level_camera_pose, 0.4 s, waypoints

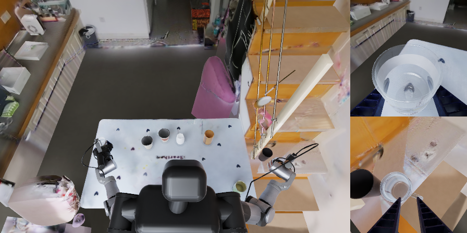R 699 1331 454, 47 76 45, 69 0 -72, 31. L -562 1328 635, -39 37 84, 91 0 42, 72. Camera 1427, -2 84 54, 100 2 0
R675833363547576545569500428031 L359832409461537584591500542072

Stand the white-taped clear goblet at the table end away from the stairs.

R677836365547576545569500428032 L359835408461537584591500542031
